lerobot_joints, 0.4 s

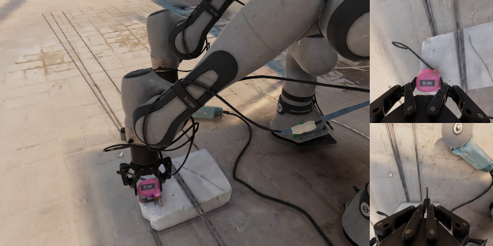R joints -11 4 5 -138 14 135 58, 468 -246 155, -7 18 -98, -96 -26 2, 7. L joints -20 30 -3 -108 14 135 56, 584 23 96, 2 16 -99, -100 -2 -2, 67. Camera 586 575 742, -16 -79 -60, -98 20 0
{"right_j1.pos": -11.4, "right_j2.pos": 3.5, "right_j3.pos": 5.5, "right_j4.pos": -138.0, "right_j5.pos": 14.3, "right_j6.pos": 135.4, "right_j7.pos": 57.9, "right_grip.pos": 7, "left_j1.pos": -20.4, "left_j2.pos": 29.8, "left_j3.pos": -2.5, "left_j4.pos": -108.4, "left_j5.pos": 14.3, "left_j6.pos": 134.6, "left_j7.pos": 55.6, "left_grip.pos": 75}

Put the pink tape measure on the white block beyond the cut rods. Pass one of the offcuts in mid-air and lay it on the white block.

{"right_j1.pos": -11.4, "right_j2.pos": 2.4, "right_j3.pos": 5.8, "right_j4.pos": -138.8, "right_j5.pos": 13.9, "right_j6.pos": 136.7, "right_j7.pos": 58.9, "right_grip.pos": 0, "left_j1.pos": -20.1, "left_j2.pos": 29.7, "left_j3.pos": -3.0, "left_j4.pos": -107.7, "left_j5.pos": 14.0, "left_j6.pos": 132.9, "left_j7.pos": 57.0, "left_grip.pos": 30}
